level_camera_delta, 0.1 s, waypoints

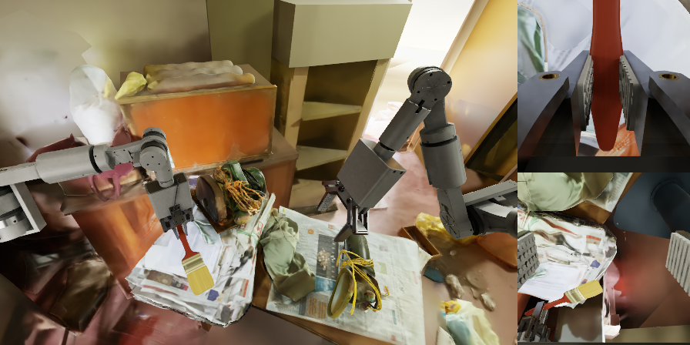R 174 440 351, -29 95 -7, 23 0 -97, 79. L -210 608 445, 0 100 1, -86 1 -51, 16. Base. Camera 783, 2 64 77, 100 -3 0

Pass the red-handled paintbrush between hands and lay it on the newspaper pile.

R500501500499500500502 L490510510501510501495 B500500501
